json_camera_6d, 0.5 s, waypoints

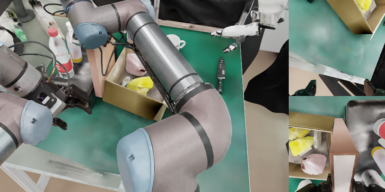R -165 -204 915, 10 25 96, -95 -25 16, 32. L -189 69 703, 50 56 66, 84 -49 -23, 87. Camera 888, 3 -62 -78
{"right": {"position": [-0.165, -0.204, 0.915], "rotation": [-0.285, 0.936, -0.209, -0.953, -0.254, 0.162], "gripper": 0.032}, "left": {"position": [-0.189, 0.069, 0.703], "rotation": [-0.195, -0.674, 0.713, 0.843, -0.487, -0.229], "gripper": 0.087}}

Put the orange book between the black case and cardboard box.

{"right": {"position": [-0.163, -0.202, 0.924], "rotation": [-0.285, 0.935, -0.210, -0.953, -0.254, 0.162], "gripper": 0.000}, "left": {"position": [-0.189, 0.069, 0.703], "rotation": [-0.196, -0.673, 0.713, 0.843, -0.487, -0.228], "gripper": 0.087}}
